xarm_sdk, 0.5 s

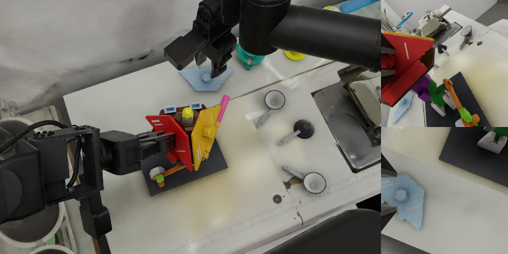R 515 -157 87, -1 8 -100, 94 34 2, 40. L 344 17 209, 7 -81 -58, 62 50 -61, 22. Camera 148 47 799, 32 -14 -94, -39 -92 0
right.set_servo_cartesian([514.6, -156.8, 87.0, 179.0, -4.8, 110.2])
right.set_gripper_position(316)
left.set_servo_cartesian([343.7, 16.7, 208.8, -133.5, 32.4, 158.3])
left.set_gripper_position(175)

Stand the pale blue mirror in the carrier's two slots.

right.set_servo_cartesian([524.6, -159.1, 72.3, 181.5, -1.1, 112.7])
right.set_gripper_position(325)
left.set_servo_cartesian([343.5, 16.6, 208.7, -133.5, 32.4, 158.3])
left.set_gripper_position(0)
